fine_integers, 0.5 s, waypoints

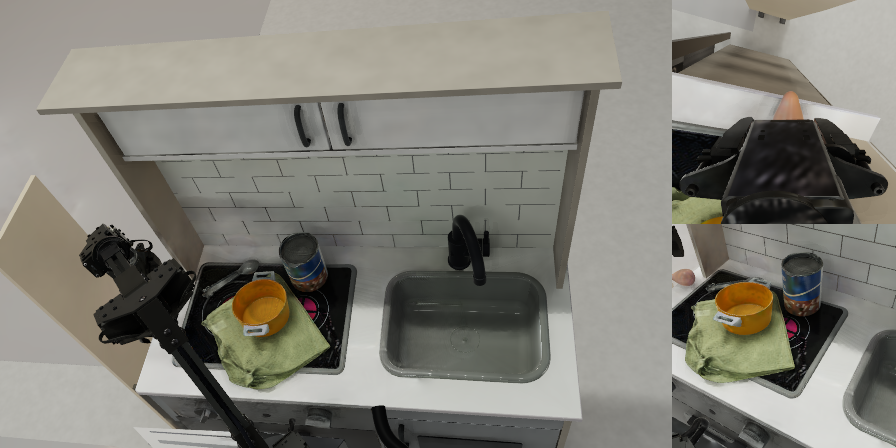R 293 269 117, 13 -3 -99, 96 24 12, 48. Camera -201 -239 927, 59 21 -78, 12 -98 -18
29281,26859,11694,18656,23682,847,4783

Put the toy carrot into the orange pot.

30369,26452,10999,18534,23768,328,4820
